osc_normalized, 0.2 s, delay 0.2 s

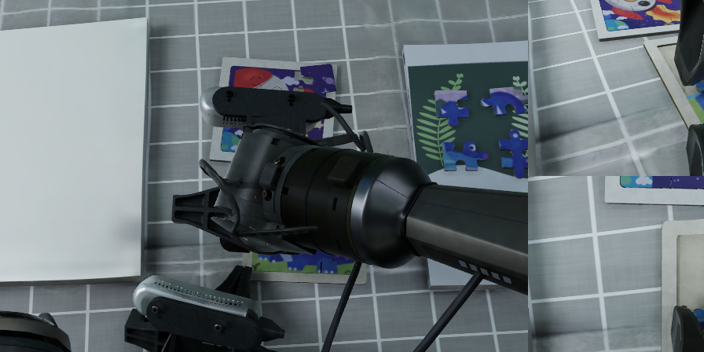R 257 31 33, 29 3 -96, -5 -100 -4, 14. L 210 50 14, 88 -23 -42, -26 -97 -1, 0. Camera -25 19 711, 43 2 -90, 1 -100 -2

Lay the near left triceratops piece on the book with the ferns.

[-0.004, -0.008, -0.031, -0.017, 0.009, -0.011, 0.72, 0.000, 0.000, 0.000, 0.000, 0.000, 0.000, 1.00]
